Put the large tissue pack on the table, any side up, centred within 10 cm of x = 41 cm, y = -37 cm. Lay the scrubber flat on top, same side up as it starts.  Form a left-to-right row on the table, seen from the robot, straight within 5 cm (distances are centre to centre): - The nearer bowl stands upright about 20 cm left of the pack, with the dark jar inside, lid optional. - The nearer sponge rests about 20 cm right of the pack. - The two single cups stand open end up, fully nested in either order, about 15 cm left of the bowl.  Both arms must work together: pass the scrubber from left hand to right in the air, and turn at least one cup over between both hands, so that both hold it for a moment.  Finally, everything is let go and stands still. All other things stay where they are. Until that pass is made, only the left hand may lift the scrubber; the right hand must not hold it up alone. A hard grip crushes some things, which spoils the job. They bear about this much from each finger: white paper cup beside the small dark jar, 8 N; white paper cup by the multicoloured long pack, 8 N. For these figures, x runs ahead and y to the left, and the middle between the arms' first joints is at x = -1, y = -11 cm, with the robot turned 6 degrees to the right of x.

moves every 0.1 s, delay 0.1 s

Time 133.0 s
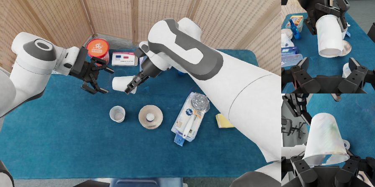C569 R489660314436565459534572560065e558569236 L468660324581557485482500402085e431557235

R507496489492507490500 L459484496
R507497489493506491500 L465486496
R504501486493506489500 L463488496
R501504485493507488500 L461490496
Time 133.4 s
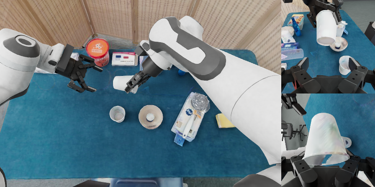C569 R489658314437565458542574552065e558568235 L457656324581557485483499402085e429557234

R497505483492507486500 L457490495
R498506484494505488500 L464492496
R498506485494506487500 L462493497503502499500
R499507486494507486500 L461495498502502499500
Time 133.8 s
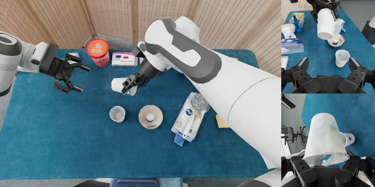C569 R487658311439566457552575542065e557567233 L445654322580558486484499401085e426557234

R499508486493508485500 L457496498502502499500
R501509488495505487500 L465498500
R498509487494507484500 L468499501502502500500
R496510485491509482500 L471499501502502500500
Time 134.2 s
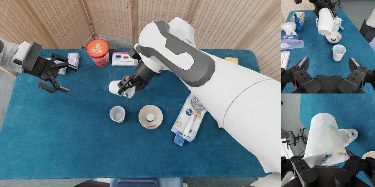C569 R484658308441568456561573531065e555566232 L433652321581557486484498401085e423558235

R493510483489512479500 L481499501503503500500
R492510482488513478500 L489499501503503500500
R492510481488513477500 L495500501503502499500
R493510481488513477500 L499501501502502499500
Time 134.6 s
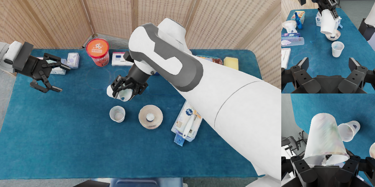C569 R480659304446570453574566512065e552566232 L427651321580558486484499401085e421559236

R493510482488513478500 L500501501502502499500
R493509482488513478500 L500501501502502499500
R494510482487513478500 L500500501503502500500
R494511482487512478500 L500500501503502500500
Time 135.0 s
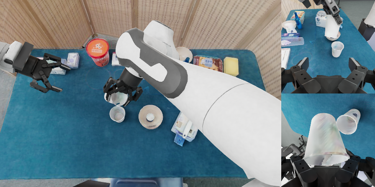C569 R475660300452572450585551491065e549566231 L427652321581557485483498401085e421559236

R495513484487512478500
R494515486487512478500
R495519489486512479500
R496522491486512479500
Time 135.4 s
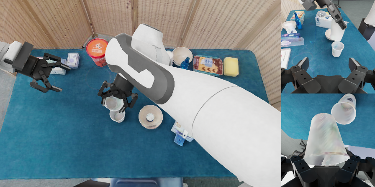C569 R471661294457572446590532471065e546566231 L427651321581557486483499401085e421559236

R499521496490508484500
R501522500491507486500
R502521503492506487500
R503520503493505487500
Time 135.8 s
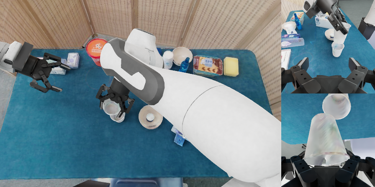C569 R469665291460571442590517459065e544568233 L427651321581557486482501402085e421559236

R503518504494503488500
R503517504496502490500
R503517504498501492500
R504517503498500493500
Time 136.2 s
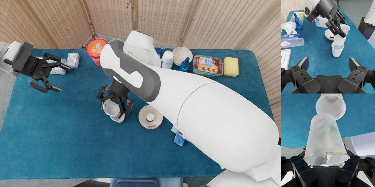C569 R469668291462570439587506451065e543570235 L427651321580558485482501402085e421559236

R504516503499499494500
R504514503500498494500
R504511503500498495500
R504510503501498495500
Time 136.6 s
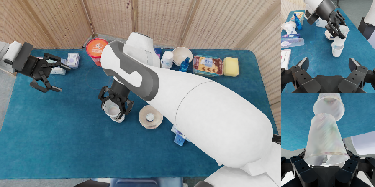C569 R469670291462569439586503450065e543571236 L427651321580558485482501402085e421559236

R504509503501498495500
R504508503501497496500
R504508503501497496500
R504508503501497496500
R504509503501497496500
R504509503501497496500
R504509502501497496500
R504509502501497496500
R504509502501497496500
R504509502501497496500
R505510502501497495500
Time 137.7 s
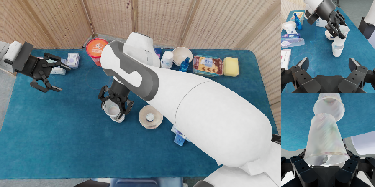C569 R469670292462569439586503450065e542572237 L427652322580558486482501402085e421559236

R504510501500498496500
R504510498499499497500
R505510496499499497500
R506509496499499497500
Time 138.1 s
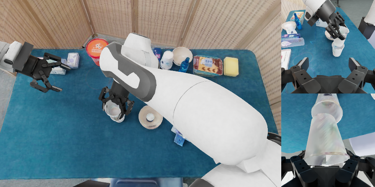C569 R470672291465570438587500451065e542572237 L427652322580558486482501402085e421559236

R506507496499499497500
R504508496
R503510497
R502516498
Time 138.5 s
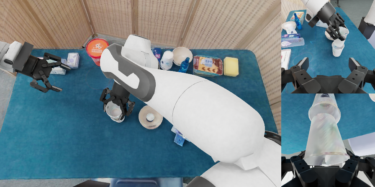C569 R471674291466570437587499452065e542573238 L427652322580558486482501402085e421559236

R502523499
R501528500
R501532501
R500531501
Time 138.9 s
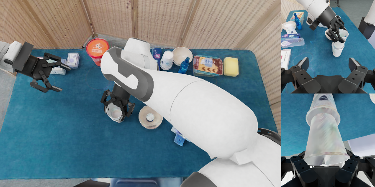C569 R471679290467569436587497451065e541575239 L427652322580558486482501402085e421559236

R500530502
R500525502
R501521503503499500500
R501516503503499500500
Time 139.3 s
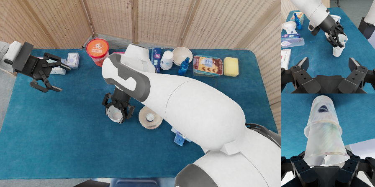C569 R471686290467569436587496451065e540578242 L427652322580558486482501402085e421559236

R501512503503498501500
R501508502503498501519
R501506502503498501519
R501505502503498500517
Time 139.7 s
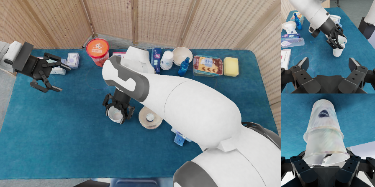C569 R470689290467569436587496451074e540579243 L427652322580558486482501402085e421559236

R501505502
R501505502
R501504502
R502504503
R502504503
R502504503
R502504503
R501504503
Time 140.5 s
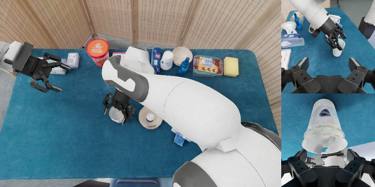C569 R470689290467570436587496451084e540579243 L427652322580558486482501402085e421559236

R501503502
R500503501
R502497504
R504492507
R509477517
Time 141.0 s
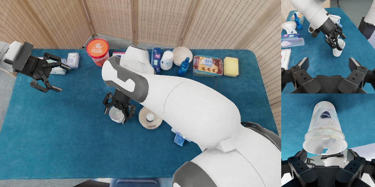C569 R471689291468571437587497452084e540579243 L427652322580558486482501402085e421559236

R514463524
R516448527
R517438527
R515434521
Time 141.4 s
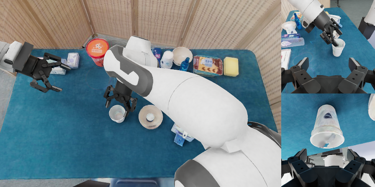C569 R473681298468571438588499453084e541579243 L427652322580558486482501402085e421559236

R512433515
R509446508
R506459503
R504476499
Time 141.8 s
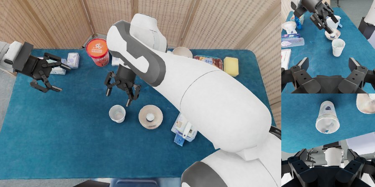C569 R476663304467571438588499452084e543577242 L427652322580558486482501402085e421559236

R503488497
R503495496
R503496495
R503496495
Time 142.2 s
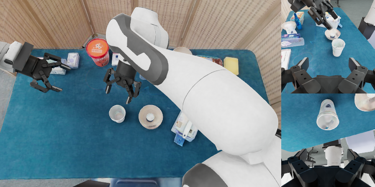C569 R477659305467572438588499452084e543576241 L427652322580558486482501402085e421559236

R503496495
R503496495
R503496496
R502497496
R502497497
R501497497
R501497497
R500497497
R500497497
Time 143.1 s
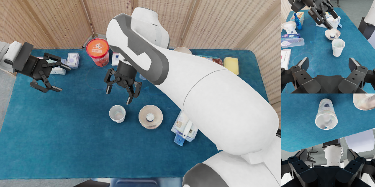C569 R477659304468571438588498452084e544576241 L427651321580558486482501402085e421559236

R501498498
R501498498
R501498498
R501498498
R501498498
R501498498
R501499498
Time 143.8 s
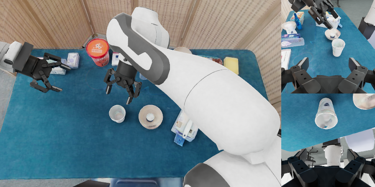C569 R477659304468571437588498452084e544576241 L427652321580558486482501402085e421559236

hold
hold
hold
hold
hold
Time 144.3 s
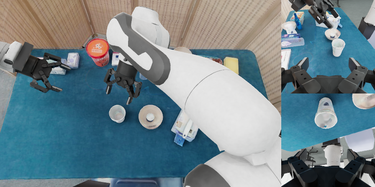C569 R477658304468571437588498452084e544576241 L427652321580558486482501402085e421559236

hold
hold
hold
hold
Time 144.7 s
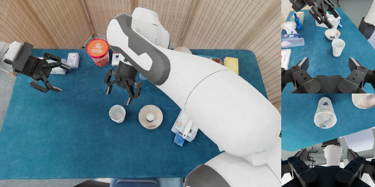C569 R477658303468571437588497452084e544576241 L427652321580558486482501402085e421559236

hold
hold
hold
hold
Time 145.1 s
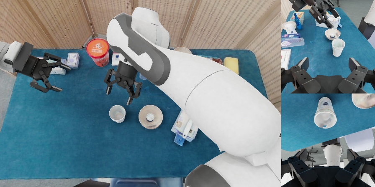C569 R477658303468571437588497452084e544575241 L427652321580558486482501402085e421559236

hold
hold
hold
hold
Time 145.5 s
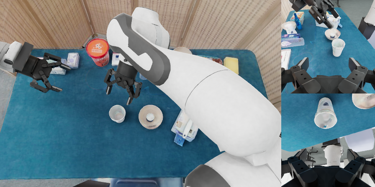C569 R477659303468571437588497452084e544575241 L427652321580558486482501402085e421559236

hold
hold
hold
hold
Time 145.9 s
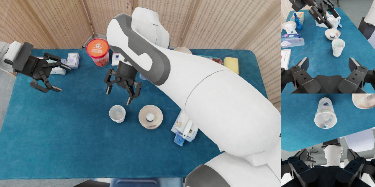C569 R477659303468571437588497452084e544575241 L427652321580558486482501402085e421559236

done
